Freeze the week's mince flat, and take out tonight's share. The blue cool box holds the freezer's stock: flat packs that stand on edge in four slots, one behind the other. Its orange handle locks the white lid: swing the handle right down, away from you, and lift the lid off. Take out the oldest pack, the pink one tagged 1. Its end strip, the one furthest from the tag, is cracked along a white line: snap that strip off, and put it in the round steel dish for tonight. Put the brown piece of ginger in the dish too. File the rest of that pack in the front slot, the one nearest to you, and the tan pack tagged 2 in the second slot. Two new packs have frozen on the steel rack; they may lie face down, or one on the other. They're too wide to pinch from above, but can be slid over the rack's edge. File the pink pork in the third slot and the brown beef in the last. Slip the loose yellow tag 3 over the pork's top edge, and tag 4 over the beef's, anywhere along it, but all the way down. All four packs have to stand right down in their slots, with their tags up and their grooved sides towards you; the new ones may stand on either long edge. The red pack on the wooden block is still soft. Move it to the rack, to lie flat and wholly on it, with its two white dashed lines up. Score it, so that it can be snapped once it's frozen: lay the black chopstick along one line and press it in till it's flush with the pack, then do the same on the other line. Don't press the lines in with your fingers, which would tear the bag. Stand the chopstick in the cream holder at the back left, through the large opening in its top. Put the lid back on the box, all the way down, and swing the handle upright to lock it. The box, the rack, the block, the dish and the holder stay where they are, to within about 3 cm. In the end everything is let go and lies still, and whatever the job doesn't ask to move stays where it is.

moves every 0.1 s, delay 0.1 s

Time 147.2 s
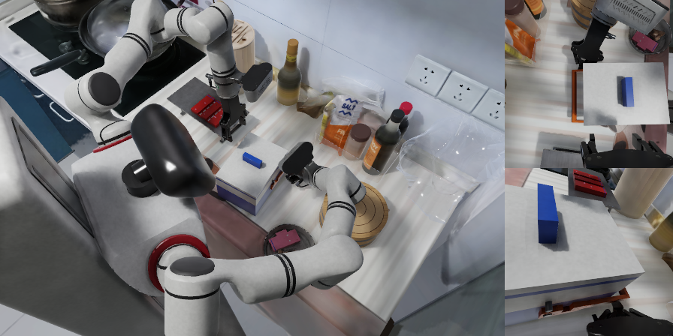C557 R530738408472573562568469566000e537664307 L488701419507600496447500415062e443639449

R499504500 L478495538503499506500
R502502499 L483496529502499505500
R502502499 L487497521502499503500e485485503
R502502499 L493499511e489487502
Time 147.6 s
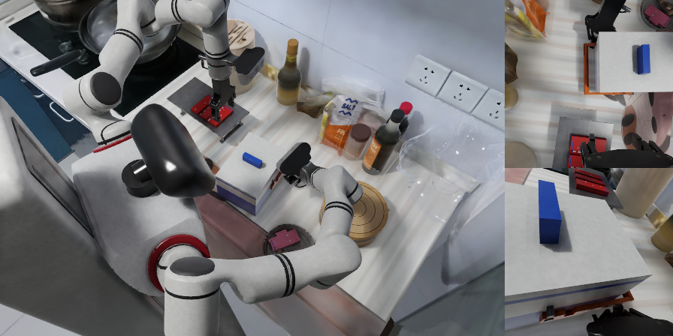C557 R530739408472573562568469567000e536664308 L481699431500600500447500415062e437636451

R502502499 L497500504
R502501499
hold
hold
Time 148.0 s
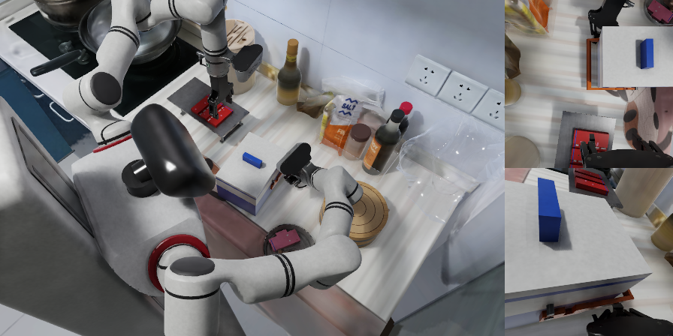C557 R530739408472573562568469566000e537663308 L480699432500600500448500415062e435633451

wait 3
R501487503
R501473506
R501464507
R500461506
R498460503
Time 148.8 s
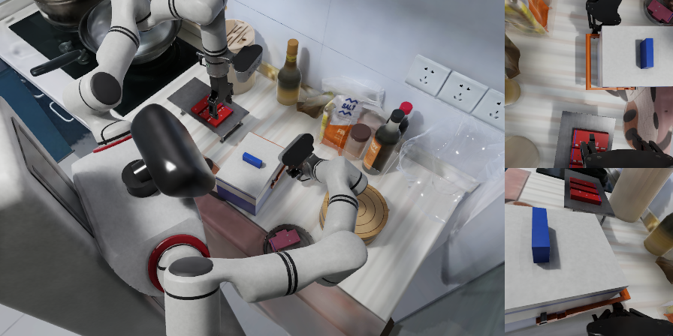C557 R531728409473574562569470566000e539657307 L480699432500600500448500415062e435633451

R496460501
R492462496
R489463492
R486467486
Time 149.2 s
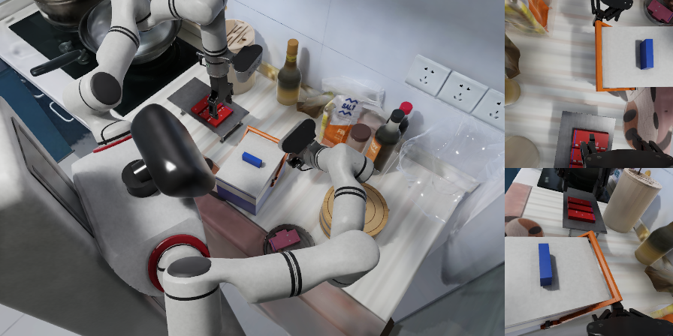C557 R529714407473574562569470566000e542650302 L480699432500600500448500415062e435633451

R485471481
R484477477e505491473
R483480475e503494472
R485486477
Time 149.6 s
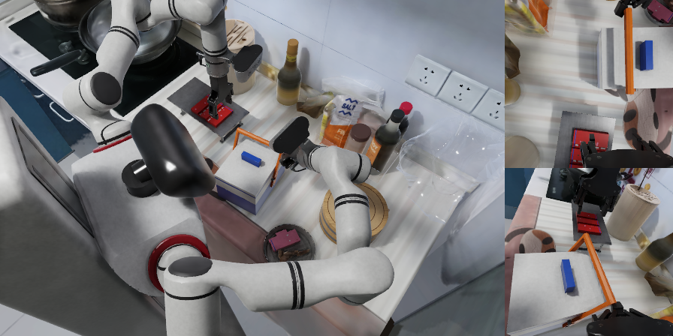C557 R523704398473573562568469566000e544644294 L480699432500600500448500415062e435633451

R488489481
R490492486
R491495488
R496498493
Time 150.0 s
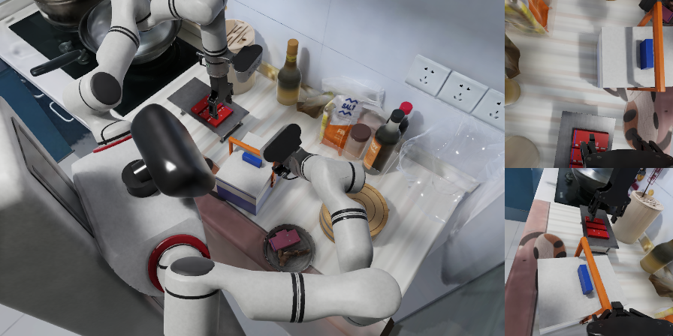C557 R519701391472573562568469566000e545642287 L480699432500600500448500415062e435633451

R498499497
R498500498
R498500499
R497501499
R497501499
R498500499
R498500499
R498501499
R498501499
R498501499
R498500499
R498500499
R509497499
R520493498
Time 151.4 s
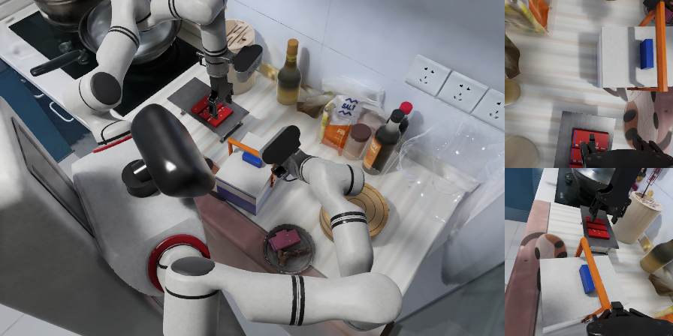C557 R519701390472573562567469567000e545642285 L480699432500600500448500415062e435633451

R531490493
R535487487
R538488478501503499540
R538487474501503499540
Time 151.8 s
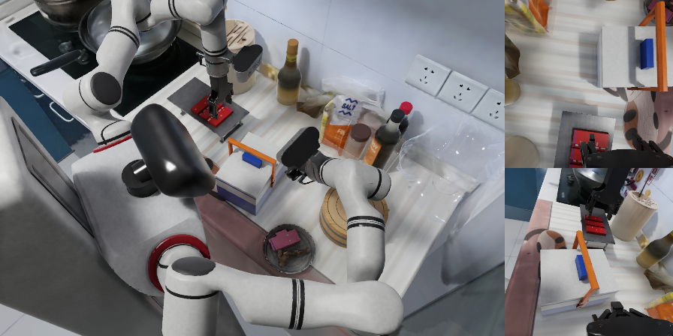C557 R530697385471573562567469568008e544641282 L480699432500600500448500415062e435633451

R532490479500502500540e498503486
R525493485500502500535e498504492
R514497493501502499521
R509498499501502499510
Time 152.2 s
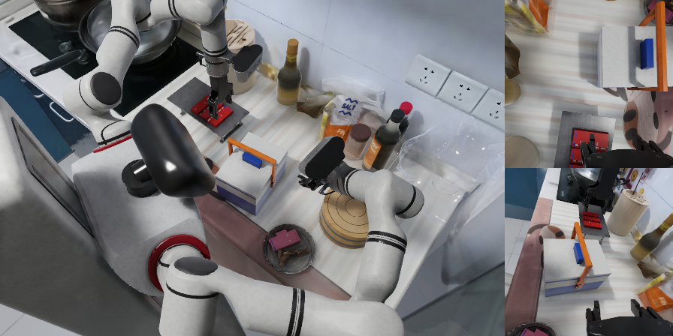C557 R538694377471573562568470567061e544641277 L480699432500600500448500415062e435633451

R507498502
R507498502
R506498502
R506498502
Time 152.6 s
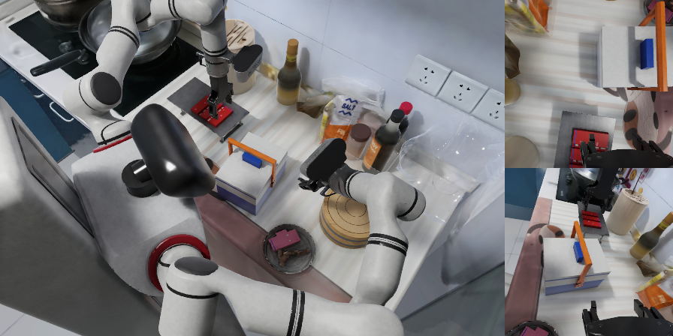C557 R538694377471573562568470567062e544642277 L480699432500600500448500415062e435633451

R505499502
R504499501
R502500500
hold
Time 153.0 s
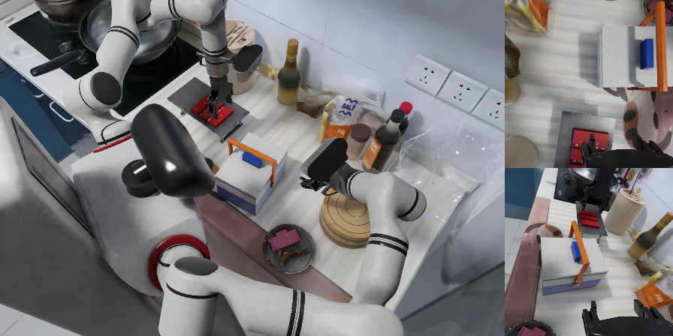C557 R539694378472573563568469566062e544642277 L480699432500600500448500415062e435633451

hold
hold
hold
hold
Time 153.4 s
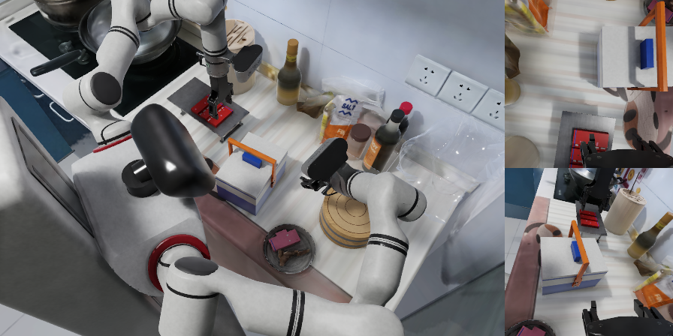C557 R539694378472573563568469566062e544642277 L480699432500600500448500415062e435633451

hold
hold
hold
hold
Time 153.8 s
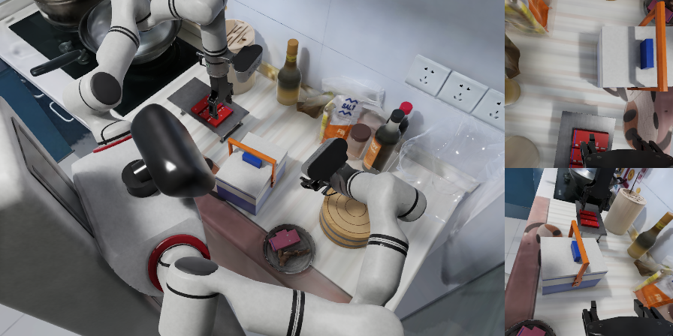C557 R539694378472573563568469566062e544642277 L480699432500600500448500415062e435633451

hold
hold
hold
hold
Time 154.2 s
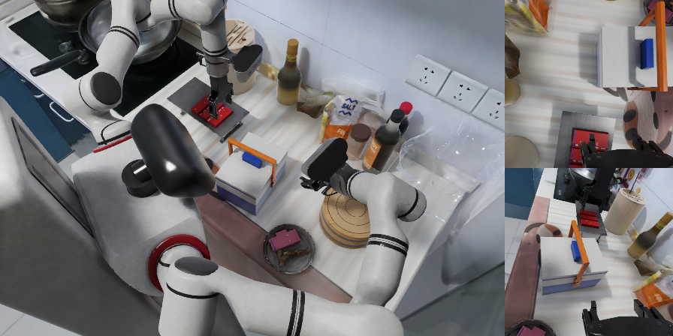C557 R539694378472573563568469566062e544642277 L480699432500600500448500415062e435633451

done
